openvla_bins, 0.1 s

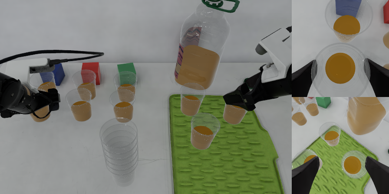R 215 -14 549, -46 15 88, 76 -44 48, 82. L -283 25 636, -10 19 98, 98 -14 13, 82. Camera 511, 0 -70 -71

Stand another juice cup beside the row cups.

135 129 130 133 129 128 236 128 128 128 128 128 128 236
